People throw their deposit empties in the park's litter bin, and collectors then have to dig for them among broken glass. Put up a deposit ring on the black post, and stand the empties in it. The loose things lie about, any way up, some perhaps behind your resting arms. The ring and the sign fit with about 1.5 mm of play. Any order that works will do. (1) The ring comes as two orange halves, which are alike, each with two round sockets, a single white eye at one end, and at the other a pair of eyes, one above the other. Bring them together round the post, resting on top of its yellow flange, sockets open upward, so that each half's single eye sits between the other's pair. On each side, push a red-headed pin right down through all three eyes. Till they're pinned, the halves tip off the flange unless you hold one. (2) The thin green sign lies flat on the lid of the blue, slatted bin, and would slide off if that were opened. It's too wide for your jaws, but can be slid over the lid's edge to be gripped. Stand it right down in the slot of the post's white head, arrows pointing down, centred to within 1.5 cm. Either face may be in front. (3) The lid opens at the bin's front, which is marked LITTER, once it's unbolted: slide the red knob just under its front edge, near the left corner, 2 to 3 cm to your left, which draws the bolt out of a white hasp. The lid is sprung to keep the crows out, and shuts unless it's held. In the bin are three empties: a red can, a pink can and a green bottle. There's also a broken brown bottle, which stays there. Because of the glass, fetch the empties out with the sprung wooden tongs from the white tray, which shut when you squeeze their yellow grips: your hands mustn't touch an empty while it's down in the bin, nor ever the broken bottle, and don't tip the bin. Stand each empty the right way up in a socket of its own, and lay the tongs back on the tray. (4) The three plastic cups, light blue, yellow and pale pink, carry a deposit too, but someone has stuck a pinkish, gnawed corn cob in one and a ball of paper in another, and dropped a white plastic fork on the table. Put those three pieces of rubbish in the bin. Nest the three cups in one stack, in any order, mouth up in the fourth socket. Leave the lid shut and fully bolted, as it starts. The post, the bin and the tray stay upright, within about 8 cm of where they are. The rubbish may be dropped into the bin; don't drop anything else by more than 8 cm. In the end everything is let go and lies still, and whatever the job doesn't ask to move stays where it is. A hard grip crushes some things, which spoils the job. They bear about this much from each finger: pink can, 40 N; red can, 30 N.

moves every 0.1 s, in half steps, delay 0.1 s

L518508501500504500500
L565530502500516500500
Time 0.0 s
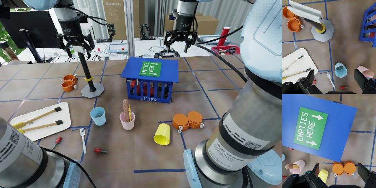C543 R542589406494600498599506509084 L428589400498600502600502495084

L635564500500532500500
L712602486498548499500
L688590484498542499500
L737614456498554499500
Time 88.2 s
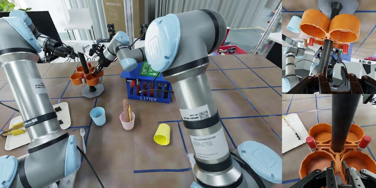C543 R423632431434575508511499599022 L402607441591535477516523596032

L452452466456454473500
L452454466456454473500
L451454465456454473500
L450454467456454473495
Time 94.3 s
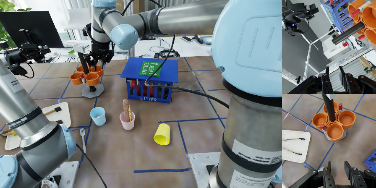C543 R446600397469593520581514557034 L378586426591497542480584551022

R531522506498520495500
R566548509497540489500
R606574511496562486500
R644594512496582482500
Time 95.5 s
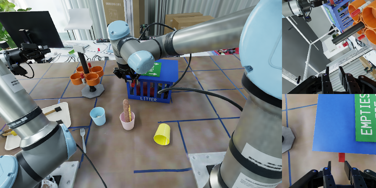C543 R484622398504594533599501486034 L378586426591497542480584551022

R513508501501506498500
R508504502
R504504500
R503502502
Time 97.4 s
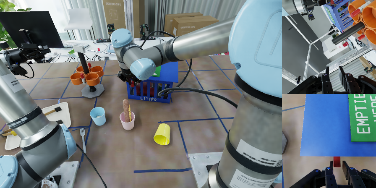C543 R487628399506594534598500482026 L378586426591497542480584551022

R487510507
R484506505
R481500505
R480498503
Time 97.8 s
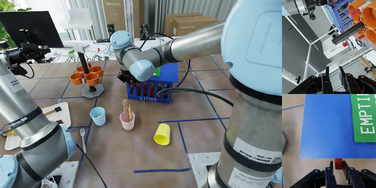C543 R486630400506594534598500482026 L378586426591497542480584551022

R483498502
R483498502
R483498502
R486498501
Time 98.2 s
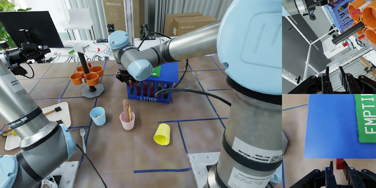C543 R484630401506594534598500482026 L378586426591497542480584551022

R486498501
R487498502
R488498500
R488498500
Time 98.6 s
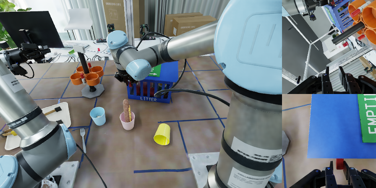C543 R483630401506594534598500482026 L378586426591497542480584551022

R490498501
R490500501
R490500501
R490500501
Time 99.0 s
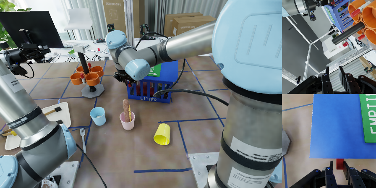C543 R482630401506594534598500482026 L378586426591497542480584551022

R491498500
R489498499
R489498499
R488498500
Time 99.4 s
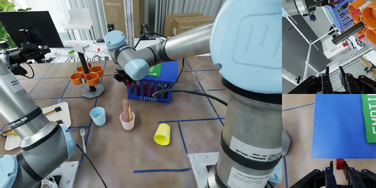C543 R481630401506594534598500482026 L378586426591497542480584551022

R490498501
R493498501
R496498500
R496498500
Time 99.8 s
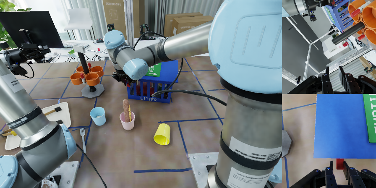C543 R480630401506594534598500482026 L378586426591497542480584551022

hold
hold
hold
hold
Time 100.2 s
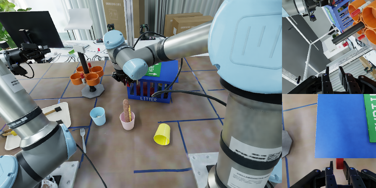C543 R480630401506594534598500482026 L378586426591497542480584551022

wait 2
R505480491
R506458485
R538432473
R568410465
R602400461
R626398458
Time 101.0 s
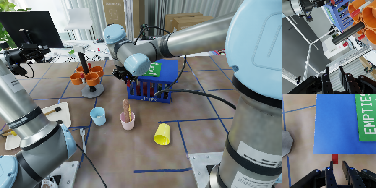C543 R483623399506594534598500482026 L378586426591497542480584551022

R623410461
R611424466
R578448475
R550468484
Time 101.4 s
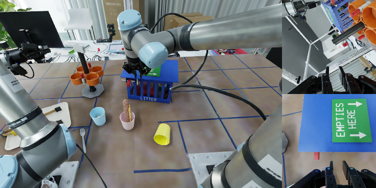C543 R497611394506594534598500482026 L378586426591497542480584551022

R528484491
R516492495
R508498498
hold
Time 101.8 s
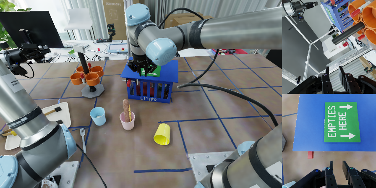C543 R502608393506594534598500482026 L378586426591497542480584551022

hold
R495502502
R495502502
R495502502
R495502502
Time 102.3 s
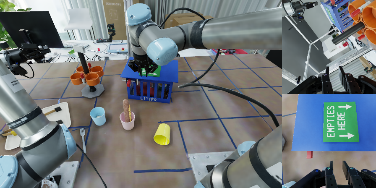C543 R503608392506594534598500482026 L378586426591497542480584551022

R496500503
hold
hold
R512502516496500500500
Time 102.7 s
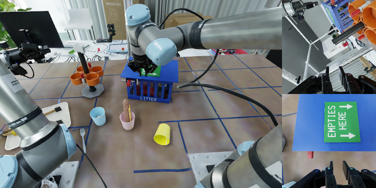C543 R502608393506594534598500482026 L378586426591497542480584551022

R541514553483500497500
R588530602467500498500
R637544645452500500500
R677550668443500507500
R650540634454500509500
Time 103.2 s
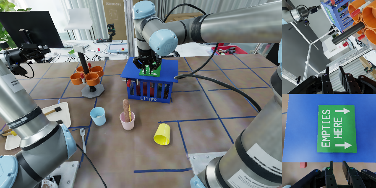C543 R510611403507597523598497482026 L378586426591497542480584551022

R653534620458502513500
R626526591467502514500
R591518562478502511500
R561512539484502507500
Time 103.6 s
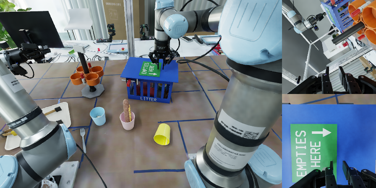C543 R528616419503600505598498482026 L378586426591497542480584551022

R535506520493502505500
R518504508
R510502503
R504500500
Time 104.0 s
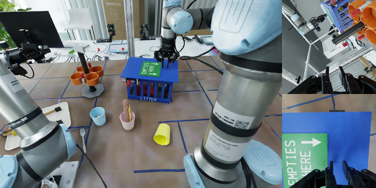C543 R533617422500600500598500482026 L378586426591497542480584551022

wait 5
R500502500
R500504500
R500506500
R498508499
R498508499
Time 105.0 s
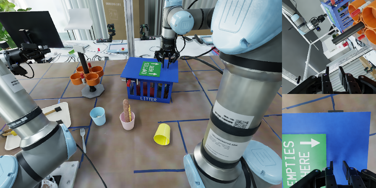C543 R534617422500600500598500481026 L378586426591497542480584551022

R498508499
R498510499
R499510497
R499512497
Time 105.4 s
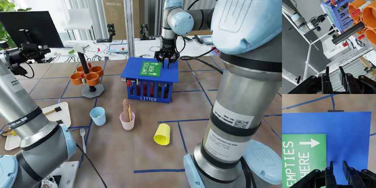C543 R534618422500600500598500481026 L378586426591497542480584551022

R499512497
R498512499
R498510499
R498508499
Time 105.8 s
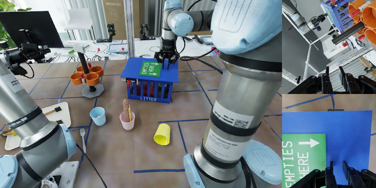C543 R534619422500600500598500481026 L378586426591497542480584551022

R498506499
R498506499
R498504499
hold
R500500500
hold
R500498500
R501496498
R501494498
R501494498
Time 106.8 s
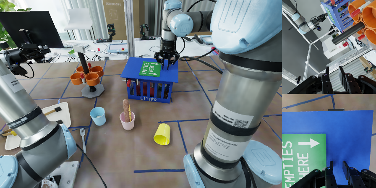C543 R534619422500600500598500481026 L378586426591497542480584551022

R501494498
R500494500
R500494500
R501494503
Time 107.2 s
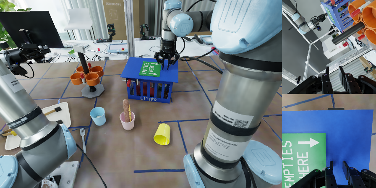C543 R534619422500600500598500481026 L378586426591497542480584551022

R501496503
hold
hold
hold
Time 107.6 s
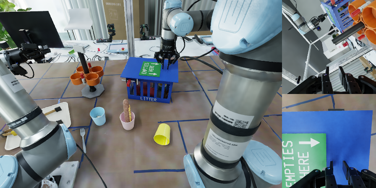C543 R534618422500600500598500481026 L378586426591497542480584551022

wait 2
R488502500
R475502500
R463504500
R456506501
R453506501
R451506502
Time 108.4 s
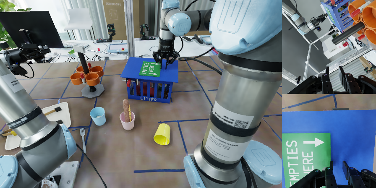C543 R531618422500600500598500481026 L378586426591497542480584551022

R451506502
R451506502
R449506501
R450508499
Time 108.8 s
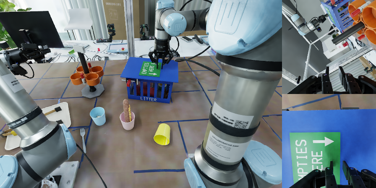C543 R525618423500600501598500481026 L378586426591497542480584551022

R448506499
R448506499
R448506499
R448506499
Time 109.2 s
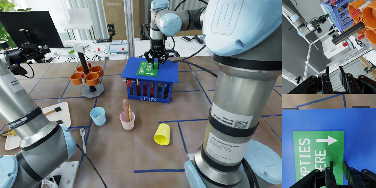C543 R520618423500600501598500481026 L378586426591497542480584551022

R445506499
R436506501
R447506500
R455506498
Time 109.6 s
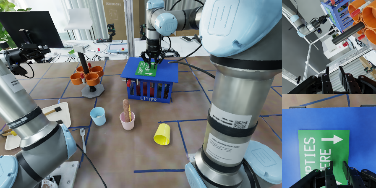C543 R514618424500600501598500481026 L378586426591497542480584551022

R460506498
R463506497
R464506498
R467506498
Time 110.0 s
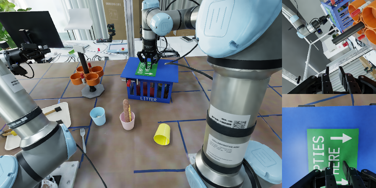C543 R510618424500600501598500481026 L378586426591497542480584551022

R469506499
R474506497
R476506498
R479506497
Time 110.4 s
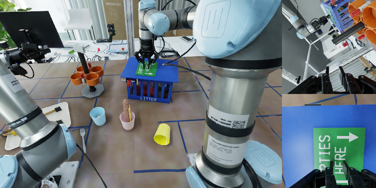C543 R506618424500600501598500481026 L378586426591497542480584551022

R479506497
R481506496
R481506496
R483504497
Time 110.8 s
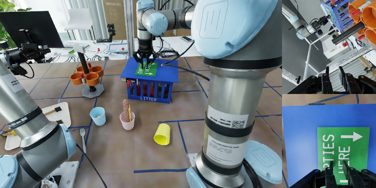C543 R504618424500600501598500481026 L378586426591497542480584551022

R485504498
R486504497
R488504498
R488504498
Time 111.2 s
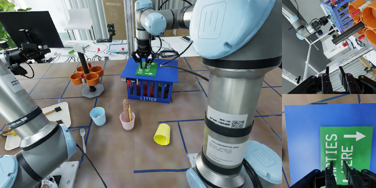C543 R502618424500600501598500481026 L378586426591497542480584551022

R488504498
R489504499
R489504499
R489504499
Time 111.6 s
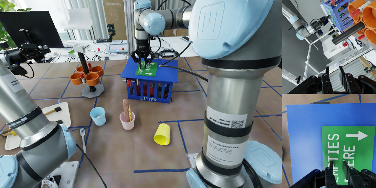C543 R501618424500600501598500481026 L378586426591497542480584551022

R489504499
R490504497
R490504497
R490504497
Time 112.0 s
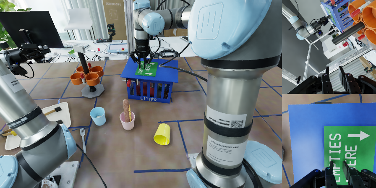C543 R500618424500600501598500481026 L378586426591497542480584551022

R490504497
R492504498
R495504497
R497504498
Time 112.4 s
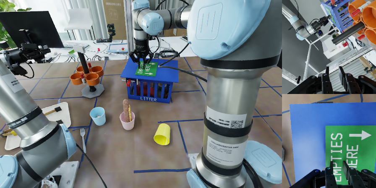C543 R500618424500600501598500481026 L378586426591497542480584551022

R500500500
hold
hold
hold
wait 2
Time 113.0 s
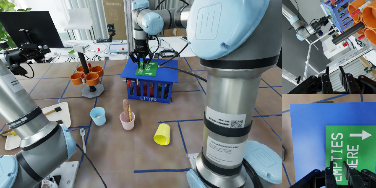C543 R499618424500600500598500481026 L378586426591497542480584551022

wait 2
R519488499
R537478500
R548476497
R553478495
R553484495
R552488497
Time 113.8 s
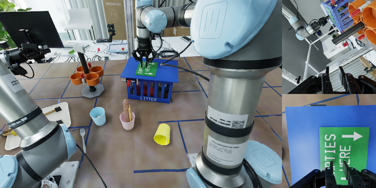C543 R504616424500600500598500481026 L378586426591497542480584551022

R550492496
R550492496
R548494497
R548496497
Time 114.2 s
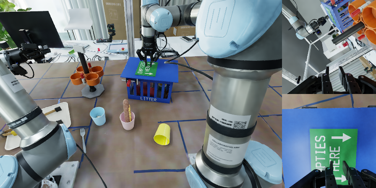C543 R510615424500600500598500481026 L378586426591497542480584551022

R546500496
R545504498502502501500
R543506497
R540506497
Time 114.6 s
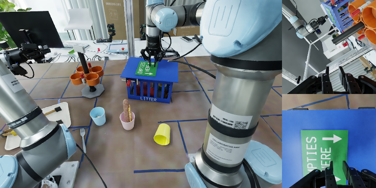C543 R516615424500600500598500481026 L378586426591497542480584551022

R536506497
R533506498
R531506499
R529504498
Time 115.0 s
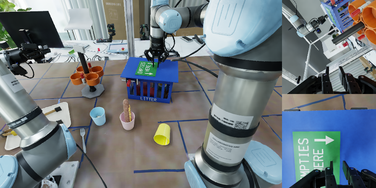C543 R520616423500600500598500481026 L378586426591497542480584551022

R524504498
R520504497
R517504498
R517502498
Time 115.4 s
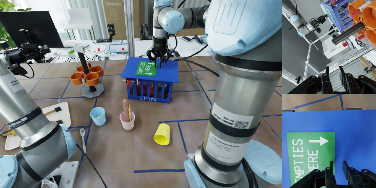C543 R523617423500600501598500481026 L378586426591497542480584551022

R517502498
R514502499
R514502499
R512502500
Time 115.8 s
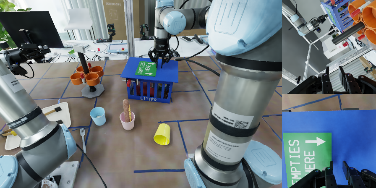C543 R525617423500600501598500481026 L378586426591497542480584551022

R512502500
R510502499
R510500499
R508500498
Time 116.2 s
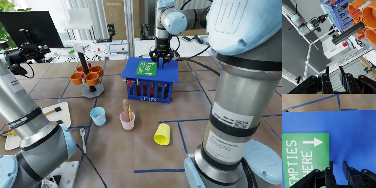C543 R527618423500600501598500481026 L378586426591497542480584551022

R508500498
R507500499
R505502498
R504504500
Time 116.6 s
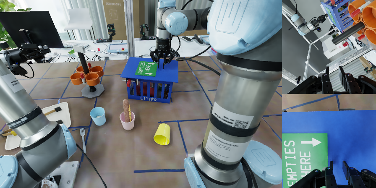C543 R528618423500600501598500481026 L378586426591497542480584551022

R503506499
R503506499
R503506499
R501506498
